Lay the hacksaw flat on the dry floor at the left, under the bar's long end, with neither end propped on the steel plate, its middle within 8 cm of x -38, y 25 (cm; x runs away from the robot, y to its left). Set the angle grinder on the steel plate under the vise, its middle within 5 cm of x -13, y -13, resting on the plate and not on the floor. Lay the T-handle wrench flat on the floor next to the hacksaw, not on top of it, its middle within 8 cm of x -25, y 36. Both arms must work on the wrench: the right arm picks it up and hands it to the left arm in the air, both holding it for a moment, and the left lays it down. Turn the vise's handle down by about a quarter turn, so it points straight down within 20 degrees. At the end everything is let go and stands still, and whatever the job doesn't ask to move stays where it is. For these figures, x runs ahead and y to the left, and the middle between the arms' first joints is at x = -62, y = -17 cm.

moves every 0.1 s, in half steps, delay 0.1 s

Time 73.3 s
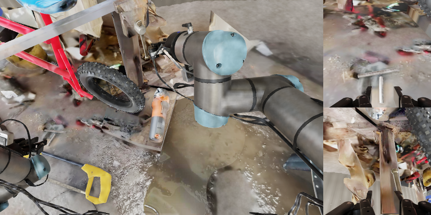C561 R501609367459557571413500451040 L372698318519577562596500471040

done
